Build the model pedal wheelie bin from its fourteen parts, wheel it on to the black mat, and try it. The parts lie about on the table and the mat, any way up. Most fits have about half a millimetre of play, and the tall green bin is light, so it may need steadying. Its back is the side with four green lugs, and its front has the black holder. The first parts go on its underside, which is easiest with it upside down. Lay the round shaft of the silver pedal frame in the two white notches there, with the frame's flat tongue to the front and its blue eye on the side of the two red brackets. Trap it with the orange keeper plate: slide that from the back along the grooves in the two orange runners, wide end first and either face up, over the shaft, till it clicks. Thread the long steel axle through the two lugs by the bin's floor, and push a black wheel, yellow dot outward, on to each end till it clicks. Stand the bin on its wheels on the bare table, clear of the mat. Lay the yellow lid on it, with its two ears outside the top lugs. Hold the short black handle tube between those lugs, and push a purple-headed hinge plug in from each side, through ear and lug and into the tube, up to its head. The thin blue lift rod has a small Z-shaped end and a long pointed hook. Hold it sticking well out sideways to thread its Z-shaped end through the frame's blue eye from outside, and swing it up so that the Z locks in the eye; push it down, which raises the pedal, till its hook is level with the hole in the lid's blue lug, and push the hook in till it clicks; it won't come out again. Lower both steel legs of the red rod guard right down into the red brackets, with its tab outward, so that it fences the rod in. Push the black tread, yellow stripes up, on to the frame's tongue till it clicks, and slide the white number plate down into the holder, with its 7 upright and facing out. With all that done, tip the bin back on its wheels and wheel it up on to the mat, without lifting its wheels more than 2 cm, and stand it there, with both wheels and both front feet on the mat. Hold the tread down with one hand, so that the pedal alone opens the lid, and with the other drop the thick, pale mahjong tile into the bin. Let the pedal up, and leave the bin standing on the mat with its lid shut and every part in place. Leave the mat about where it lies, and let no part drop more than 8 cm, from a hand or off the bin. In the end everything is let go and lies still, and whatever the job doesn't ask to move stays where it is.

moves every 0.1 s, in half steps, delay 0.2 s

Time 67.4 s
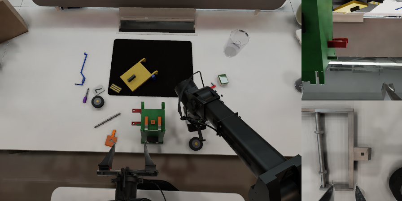C569 R541681299514599504513502401024 L482649274504518598400501504087

R509496491
R507496495
R505498496
hold
hold
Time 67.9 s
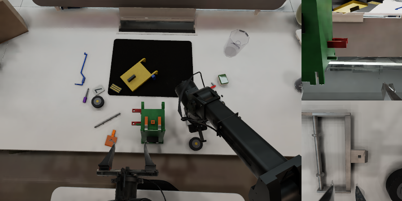C569 R542681298516599504514502401024 L482649274504518598400500504087

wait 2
R504514500
R506526501
R507526504
R503524506
R503524504
R503524504
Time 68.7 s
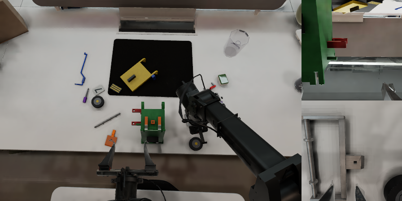C569 R544684297516599503513501401024 L482649274504518598400500504087

R503522504
R503516504
R503516504
R503518504
R502518501
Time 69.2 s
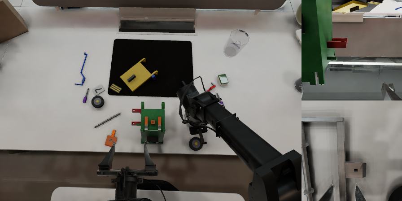C569 R544688298516599503513501401024 L482649274504518598400500504087

R501512503497500501476
R501506503499500502476
R499504502499500502487
R497504501499500502493
R497504501499500502494
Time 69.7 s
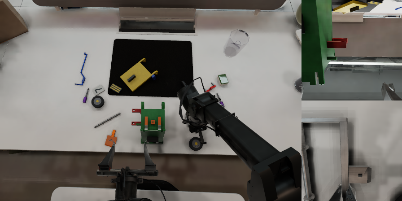C569 R544689298516599503513501401007 L482649274504518598400500504087

R497504501499500502494
R497504501
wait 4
R497476501 L470494500492504489460
R495452502500500504494 L440486497485508476460
R483422518507504517493 L422492497475512462460
R475402534514508528493 L421506499466516453467
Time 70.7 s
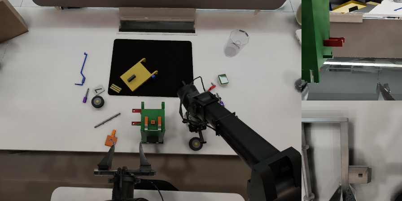C569 R543687299513599503513501401007 L476647274506521598400508504056

R466396546521510541493 L440512497460516451480
R459398546525510550493 L462512495458516451492
R455402542527506555493 L484504491457516450500
R452400542529502556493 L497492489455516449500
R453398536532498555493 L512474490456516447500
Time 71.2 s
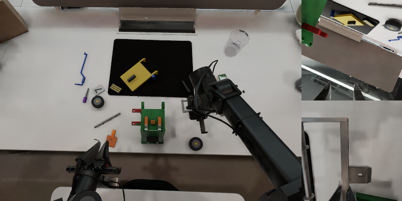C569 R535667308481597516503517402007 L462647275525540588412547504024

R452394531533494556493 L521462491457516445500
R454392523537490554493 L532446495460518444500
R455394517538486552493 L539436498460518443500
R458394507539482550493 L547424509463520442500
R457390500542478549493 L552416517464520440500
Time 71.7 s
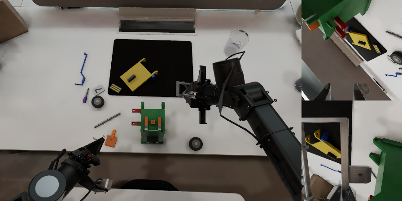C569 R525646315443574535495539408007 L465636275550549571439578489024

R456392488542474548493 L556412535467522439500
R457394479544470544493 L559408547470524437500
R457402466545466540493 L555420566472528437500
R457406457545464538493 L552430576476532439500
R453416448547460534493 L548458571481532447500
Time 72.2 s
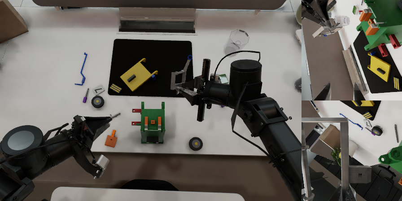C569 R515626312415538537493561421007 L476619287577537552476592470024

R450424441547458530493 L542476561484532453500
R440436438547456527493 L533494540489528465500
R433446439546458525493 L526502523494524477500
R426460451541464520493 L517496502500518487500
R427474467533472515493 L508494493502512492500
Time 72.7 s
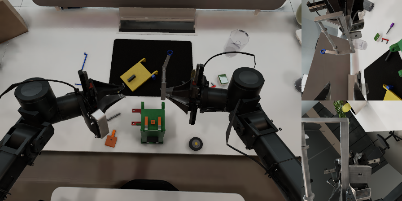C569 R503613299401508514499582442007 L484617302592518534498591458024

R441480484521484511493 L504490488503508495500
R456480493515492510493 L503494490502506496500
R478478499512498507493 L503494490501506498500
R491480500509502505493 L503494490501506498500
R499480502507502504493 L504496493
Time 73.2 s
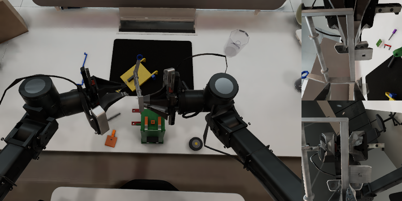C569 R490612294400500499500588453007 L484617303594515532499591458024

R500480500507502504493 L502496496
R500482500505502503493 L501496498
R500484500505502503493
R500486500
R499488497
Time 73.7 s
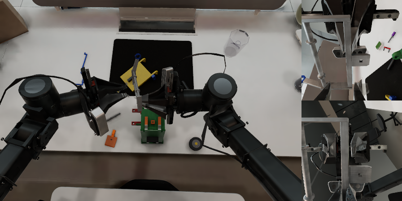C569 R490611294400499500499589454007 L485617302594515530499591458024

R499492497
R500494500
hold
hold
hold
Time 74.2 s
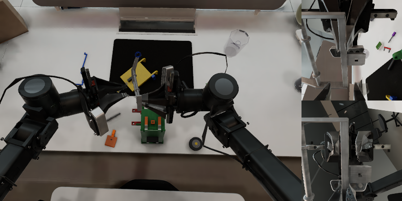C569 R490609294400498500498590456007 L485616302594514530499591458024

hold
L512500502
L523500503
L526502507
L519506510
L517506511
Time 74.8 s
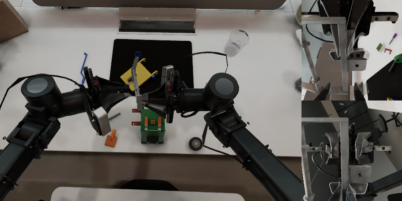C569 R490609294400498500498590456007 L488616302595514529499591459024

L515506510
L513504509
L510504510
L512504511
L509504509500498500476
